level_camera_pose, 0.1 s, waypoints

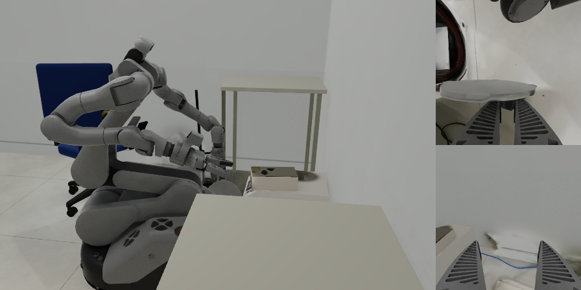R 53 590 1332, 93 36 5, 5 -1 -100, 119. L 1 1023 2090, 1 99 -11, -97 4 25, 28. Base. Camera 1238, 0 34 94, 100 0 0
R513648583593536505505499400119 L500756772501599489403504525028 B500500500

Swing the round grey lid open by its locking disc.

L500755773501599489403504525050
